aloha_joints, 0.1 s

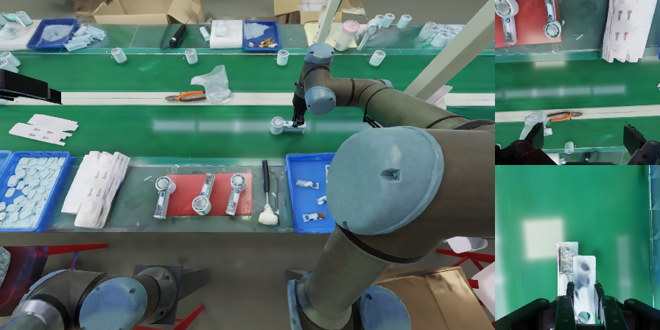R joints 89 -63 94 -121 -90 -88, 633 -185 89, 0 0 -100, -100 5 0, 24. L joints 86 -121 103 -101 -89 -1, 379 417 475, 49 -1 -87, 4 100 1, 88. Camera 108 4 760, 43 1 -90, 3 -100 0
[1.506, -2.116, 1.793, -1.765, -1.560, -0.011, 1.00, 1.550, -1.106, 1.632, -2.112, -1.569, -1.531, 0.28]

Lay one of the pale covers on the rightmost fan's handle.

[1.506, -2.116, 1.793, -1.765, -1.560, -0.011, 1.00, 1.539, -1.087, 1.610, -2.109, -1.568, -1.542, 0.00]
